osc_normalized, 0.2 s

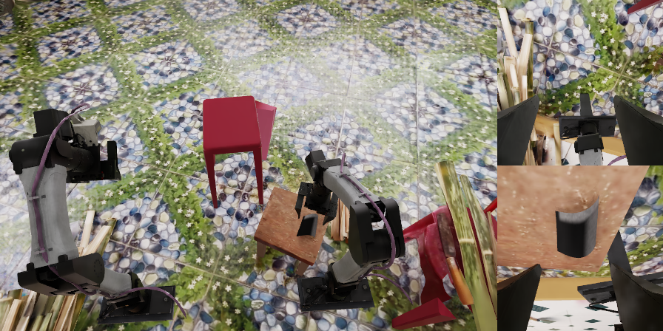R 224 -264 328, -1 0 -100, -35 -94 0, 80. L 279 354 570, 48 -2 -88, 1 -100 2, 87. Camera -153 -43 1234, 56 -2 -83, -5 -100 -2

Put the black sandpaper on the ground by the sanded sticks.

[0.003, -0.005, 0.000, 0.001, -0.010, 0.000, -0.85, 0.000, 0.000, 0.000, 0.000, 0.000, 0.000, -1.00]
